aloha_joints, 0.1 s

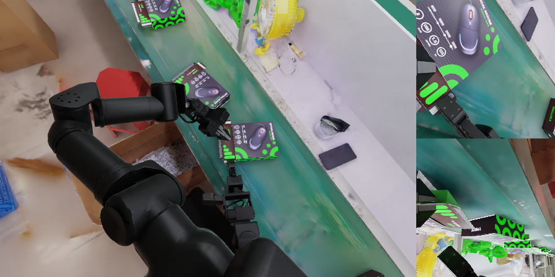R joints 3 -10 60 -98 90 8 17, 270 204 62, 56 74 -37, 22 30 93, 4. L joints 45 74 15 -116 33 6 -42, 316 285 122, 25 -69 -68, -94 -34 0, 0. Camera 93 144 920, 20 22 -95, 74 -67 0
[0.777, 1.297, 0.269, -2.017, 0.579, 0.101, -0.732, 0.00, 0.048, -0.172, 1.044, -1.711, 1.570, 0.131, 0.295, 0.04]

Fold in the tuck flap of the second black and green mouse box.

[0.733, 1.301, 0.213, -2.068, 0.571, 0.142, -0.702, 0.00, 0.007, -0.214, 1.094, -1.723, 1.524, 0.173, 0.279, 0.00]
